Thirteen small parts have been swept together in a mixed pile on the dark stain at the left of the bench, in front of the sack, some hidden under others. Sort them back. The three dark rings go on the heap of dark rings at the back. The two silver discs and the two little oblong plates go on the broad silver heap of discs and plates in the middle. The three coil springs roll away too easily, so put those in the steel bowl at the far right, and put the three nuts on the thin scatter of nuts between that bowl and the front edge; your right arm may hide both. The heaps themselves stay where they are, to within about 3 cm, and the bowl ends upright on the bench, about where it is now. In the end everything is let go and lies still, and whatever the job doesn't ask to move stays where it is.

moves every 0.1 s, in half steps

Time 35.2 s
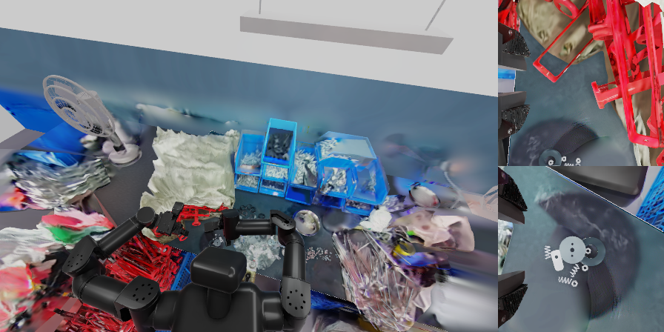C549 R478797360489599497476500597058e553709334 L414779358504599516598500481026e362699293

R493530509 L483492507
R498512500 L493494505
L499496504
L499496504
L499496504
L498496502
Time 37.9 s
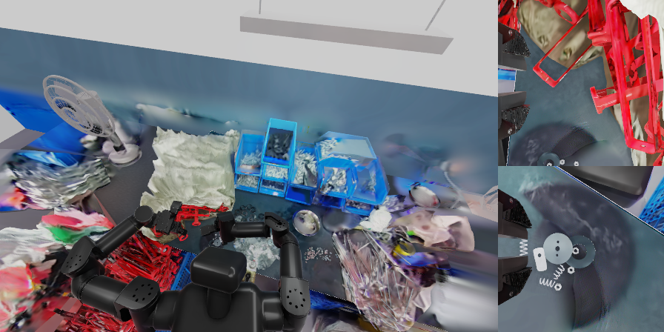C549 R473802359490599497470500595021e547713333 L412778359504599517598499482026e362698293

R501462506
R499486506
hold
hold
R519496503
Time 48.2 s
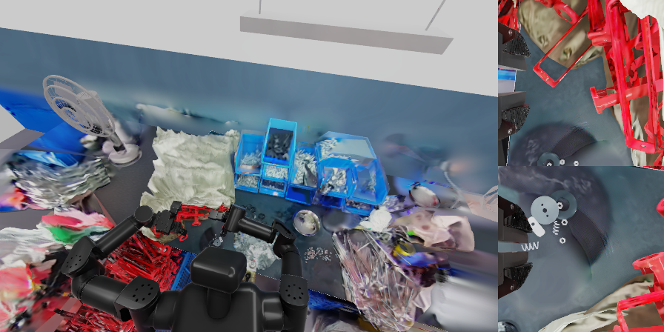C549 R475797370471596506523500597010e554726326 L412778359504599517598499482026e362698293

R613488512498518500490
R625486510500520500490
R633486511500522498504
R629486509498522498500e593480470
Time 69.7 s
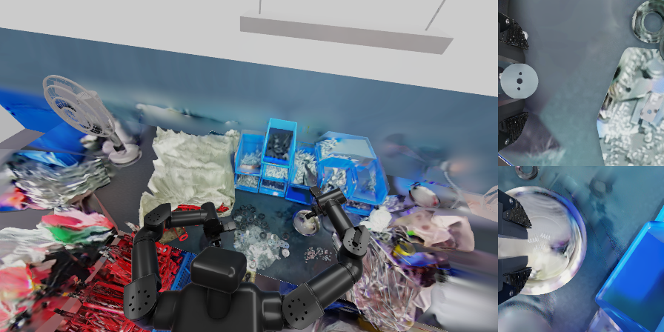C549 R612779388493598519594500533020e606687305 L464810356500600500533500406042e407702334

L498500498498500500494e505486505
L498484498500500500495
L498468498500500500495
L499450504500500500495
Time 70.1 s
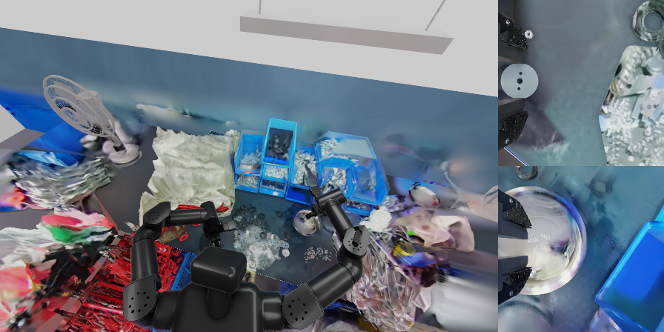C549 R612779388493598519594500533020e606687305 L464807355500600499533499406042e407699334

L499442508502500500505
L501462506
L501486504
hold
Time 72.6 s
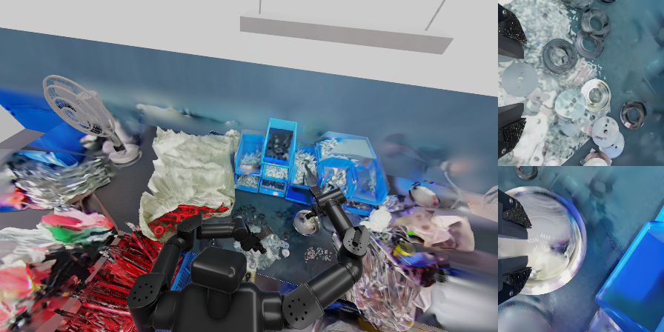C549 R612779388493598519594500533020e606687305 L533808355531591527557505418055e438720331

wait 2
L494472501497496505500
L488446500493494507500
L444442504491490507500
L395454501488488512500
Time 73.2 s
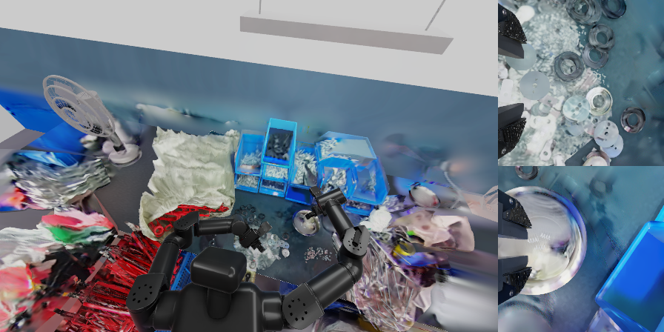C549 R612779388493598519594500533020e606687305 L525799354524594522561503421055e434717333

L357478505484486515500
L359488503486488512500e402500490
L351496502486488512500e400504482
L353498493483488511500
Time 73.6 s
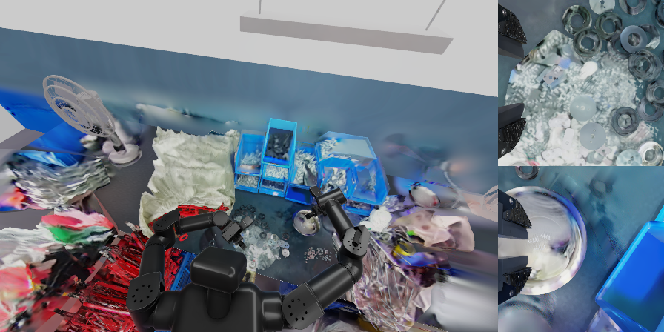C549 R612779388493598519594500533020e606687305 L495797354513598513568501427055e414716331

L352496498484488513500
L352494500486488514500
L357498501488488514500
L360504498488488512500
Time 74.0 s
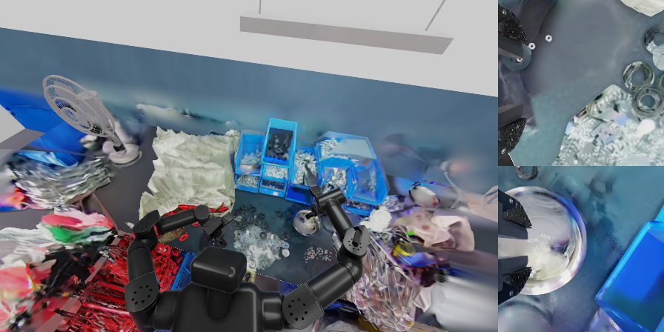C549 R612779388493598519594500533020e606687305 L466797354504600504574500433055e398712327

L405520498489492508500
L443534500493494507500
L479526495
L491512493
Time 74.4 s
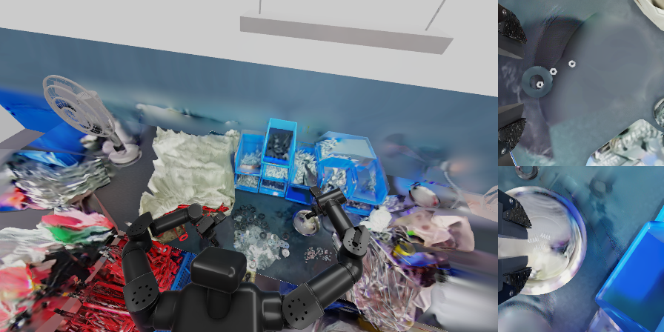C549 R612779388493598519594500533020e606687305 L455800354500600500576500435055e394711325

L499504496
L497504496
L497504496
L499502496
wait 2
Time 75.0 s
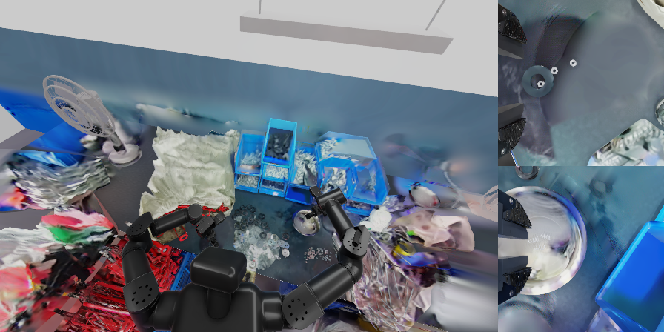C549 R612779388493598519594500533020e606687305 L455801354500600500576500435055e394712325

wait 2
L503520504
L507540507
L507544505
L507540505
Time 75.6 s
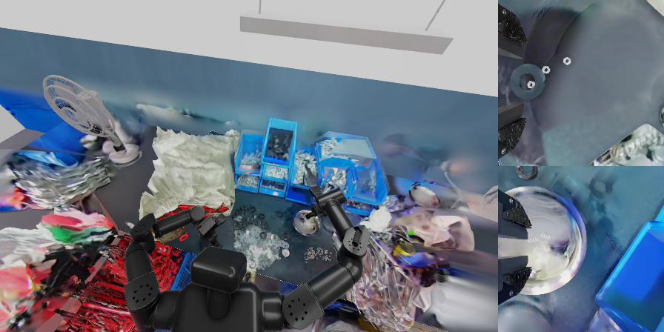C549 R612779388493598519594500533020e606687305 L456808355499600500576500435055e396715325

L505528503
L504518499
L502504502
L503498504
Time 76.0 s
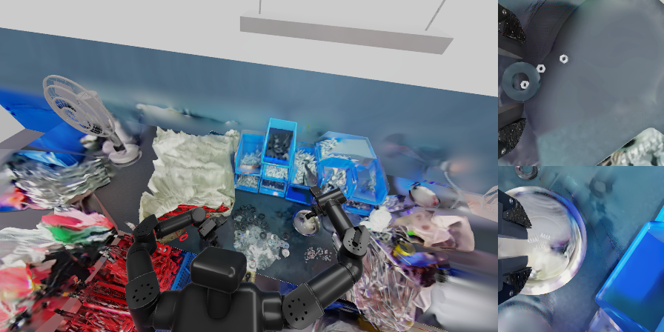C549 R612779388493598519594500533020e606687305 L456811355499600499576500435055e397716325

L503496504502500498484
L503494504502500498484
L500496502500500500487e497486505
L500500500500500500494e499486506
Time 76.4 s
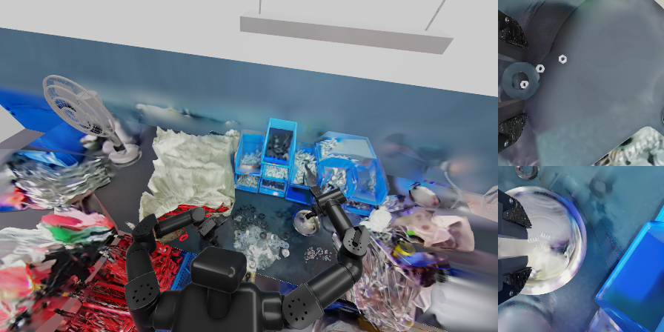C549 R612779388493598519594500533020e606687305 L456811355500600500576500435045e397715325

L500482500500500500495
L500466500500500500495
L501450504502500500505
L501444506
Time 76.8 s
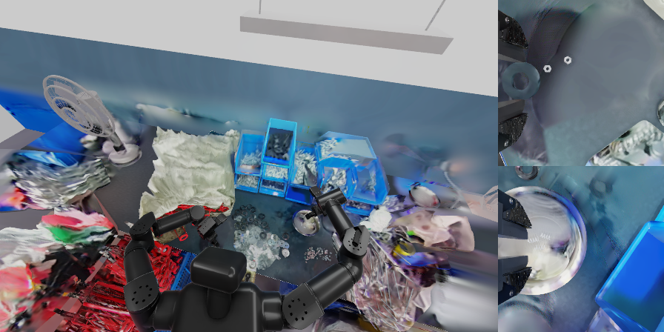C549 R612779388493598519594500533020e606687305 L456804354500600500576500435045e396712326

L501464506
L499486504
hold
hold
hold
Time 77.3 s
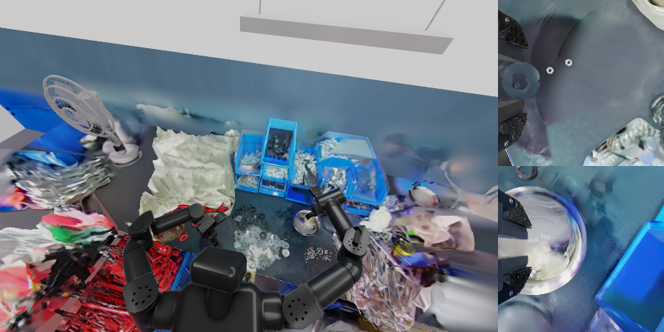C549 R612779388493598519594500533020e606687305 L456801355500600500576500435045e395710326

hold
hold
hold
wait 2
L518498513502498498500
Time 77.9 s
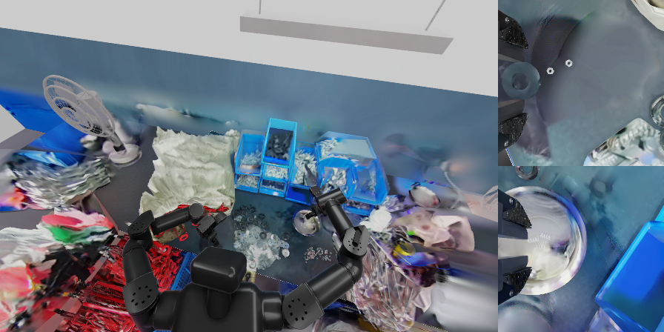C549 R612779388493598519594500533020e606687305 L456801355500600500576500435045e396710326

L534498525503496495500
L566494547509492493500
L584492564513490492500
L602490574515488490500
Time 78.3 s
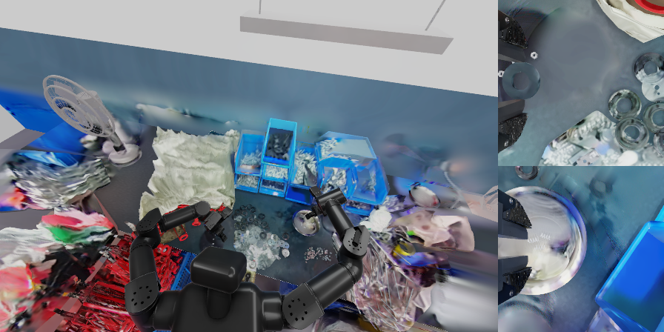C549 R612779388493598519594500533020e606687305 L470800365505600507580500440045e404711330

L609490579516488487500
L611490583516488487500
L611490581514488488500
L608492577515488490500
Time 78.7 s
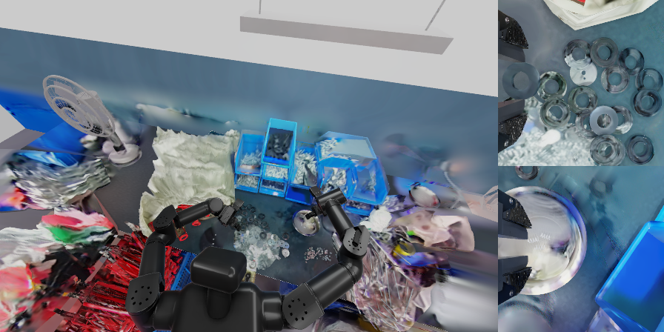C549 R612779388493598519594500533020e606687305 L492799382512598518585500447045e420712334

L604492576515488490500
L579512555511490492500e575514499
L552530539509492495500e558520493
L526544514501496496500
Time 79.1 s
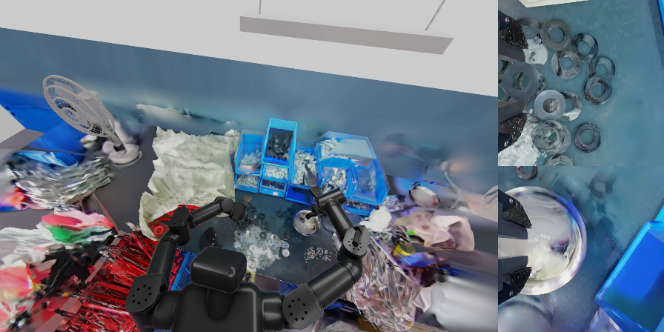C549 R612779388493598519594500533020e606687305 L506801392516595527588499452045e434713335

L510542502
L500526500500500502514
L499512496500500502514
L501502496500500500511
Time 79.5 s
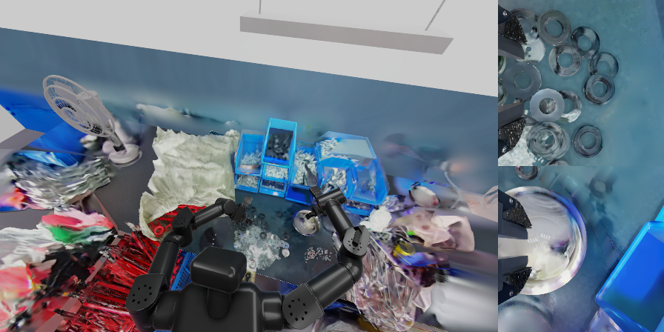C549 R612779388493598519594500533020e606687305 L507805393516595527588499453055e436714334

L502502498500500500505
hold
hold
hold
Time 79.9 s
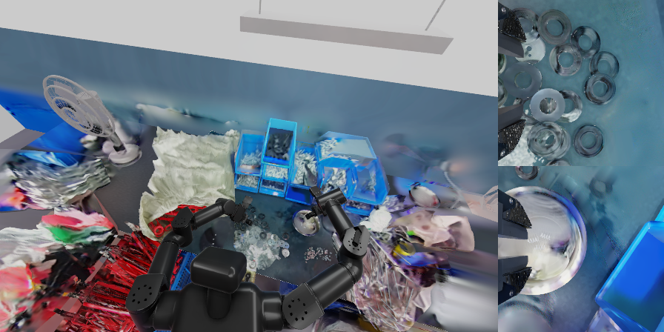C549 R612779388493598519594500533020e607688305 L507806393516595527588499453058e435714334

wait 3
R484502498 L493474497498496500500
R469502496 L487448496498494500500
R434508490502498502500 L445440484496492501500
R411512485 L403444470496490501500
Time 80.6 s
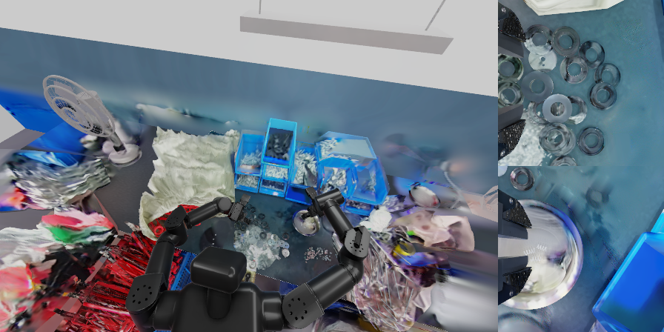C549 R603779387493598521595500532020e607688304 L499797390513596526590499457058e426714334

R384514479502496502500 L371460461496490501500
R369514479502494502500 L370470453494490501500
R365514478502494502500 L367472451494488501500
R366516479 L368472453496488501500e384506442
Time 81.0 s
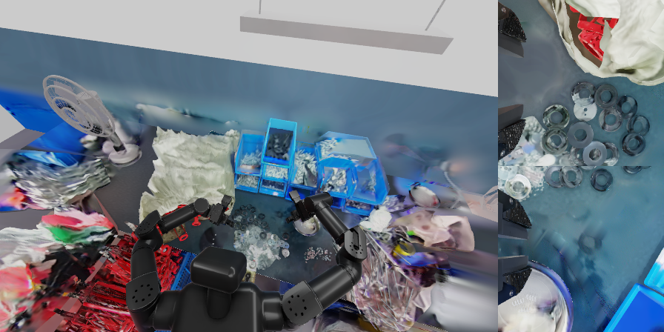C549 R577782383492597522594500534020e607692305 L472790381510597523593499465058e400714327

R364516480504496501500 L366474453496490503500e391500435
R365518478504494501500e483538519 L367474451494490501500
R365518474502494502500e475542524 L366472453494488501500
R359518476 L364472453496488503500
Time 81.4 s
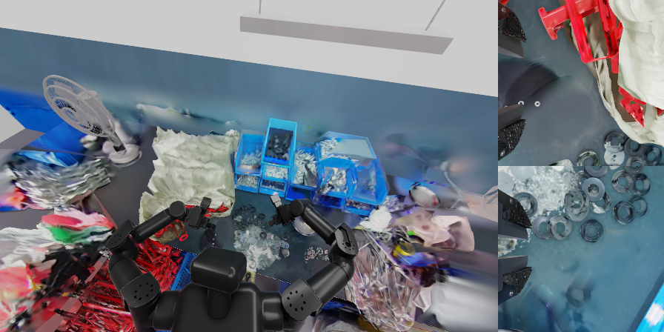C549 R550785379491596525593499536020e602698309 L445785371507598520596499472058e379711313

R361516476503496504500 L365474451496490503500
R365518476505496503500 L365474451494490503500
R366520471 L381474459496490503500
R362518472500496502500 L396476465496490503500
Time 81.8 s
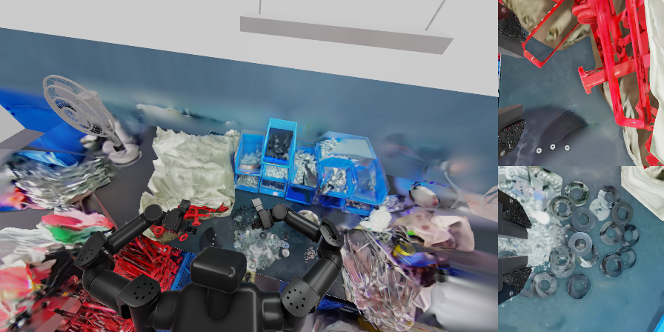C549 R523787376489596527593500537020e593705317 L420780362504598518598500479058e366703298

R363518474502494502500 L431484474498494502500
R365518474e424556535 L457490484
R366518469500496502500e418558530 L485496492
R363518474501498504500 L491500497
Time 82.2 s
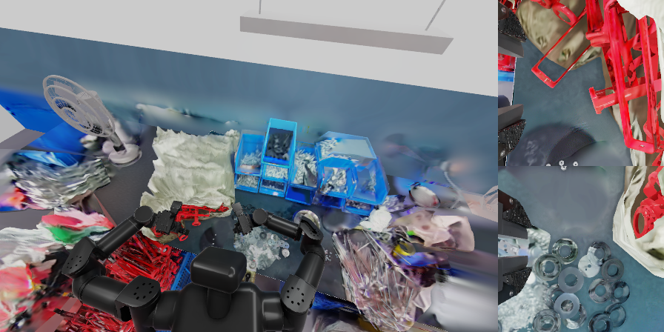C549 R496790371488595529592500539020e577714324 L412778360503598518598500481058e362700292

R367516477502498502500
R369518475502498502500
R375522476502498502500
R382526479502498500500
